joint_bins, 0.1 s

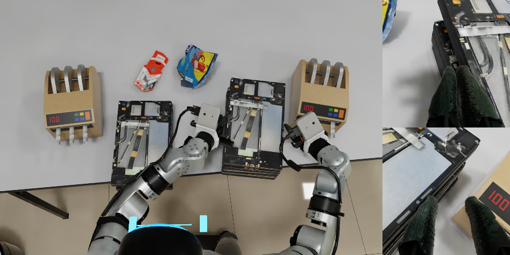R joints -18 -37 -19 19 -2 21 54, 382 -293 115, 82 31 -48, 46 -85 24, 28. L joints -56 6 -43 23 -63 35 36, 398 -104 109, 75 -45 -49, -42 -89 17, 0. Camera 13 -7 944, 40 -2 -92, -2 -100 1

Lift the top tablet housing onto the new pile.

126 128 130 135 127 123 127 100 130 127 126 132 131 123 125 0
